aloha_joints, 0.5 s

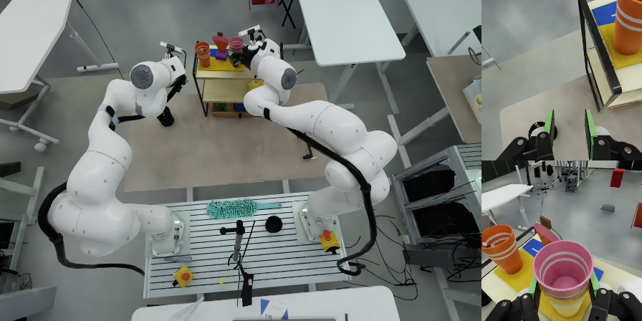R joints 6 -3 25 -118 12 184 -8, 641 -43 429, 82 45 -35, 48 -88 0, 63. L joints -9 -22 -10 -125 9 146 0, 572 226 383, 67 -8 -73, -30 -94 -18, 36. Camera -149 -4 1176, 35 -2 -93, -9 -100 -2
[-0.152, -0.376, -0.174, -2.184, 0.160, 2.553, -0.004, 0.44, 0.096, -0.044, 0.442, -2.055, 0.207, 3.219, -0.134, 0.77]

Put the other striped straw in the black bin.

[-0.170, -0.306, -0.320, -1.890, 0.268, 2.405, -0.056, 0.43, 0.097, -0.044, 0.441, -2.055, 0.206, 3.219, -0.134, 0.28]
